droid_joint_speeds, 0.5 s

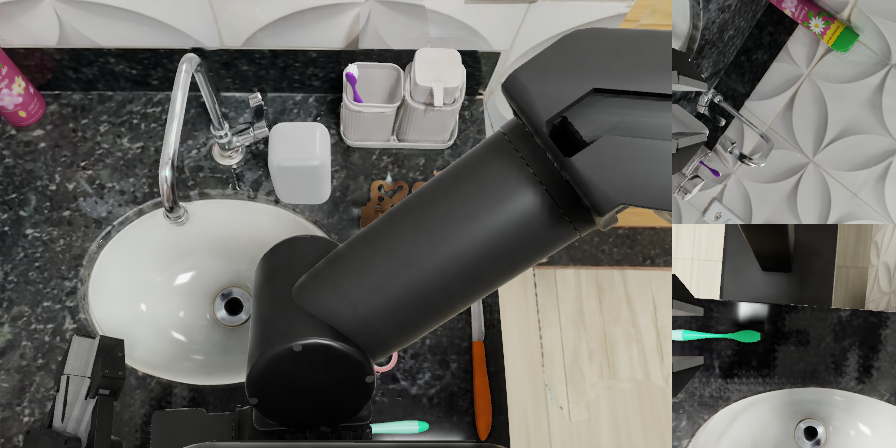R joints -108 0 113 -125 -136 51 -38, 157 32 84, 0 3 -100, 100 7 0, 33. L joints 76 23 -5 -143 42 -32 -4, 227 235 173, 99 -11 2, -10 -79 60, 35. Camera 157 2 757, 33 0 -94, 1 -100 0

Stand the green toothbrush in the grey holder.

[0.09, 0.01, 0.05, 0.02, 0.08, -0.03, -0.01, 0.75, 0.00, 0.00, 0.00, 0.00, 0.00, 0.00, 0.00, 0.66]
